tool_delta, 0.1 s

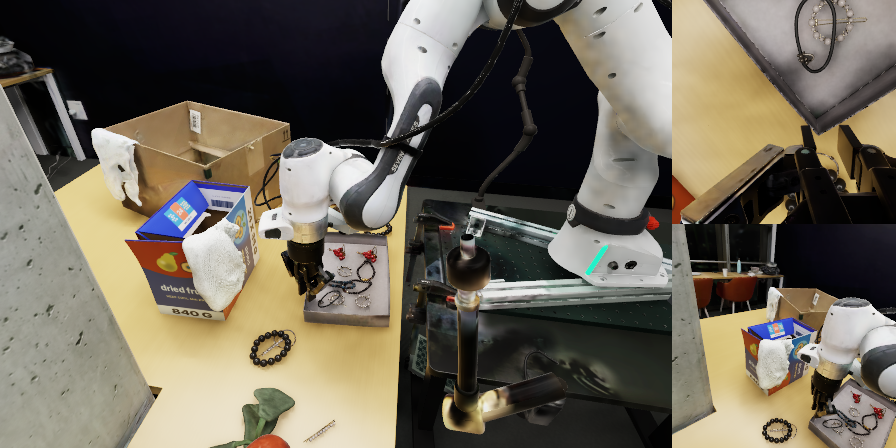R -63 597 597, -2 100 2, 73 3 -68, 24. Camera 683, 0 57 82, 100 0 0

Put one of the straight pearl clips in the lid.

R452501511497501505499
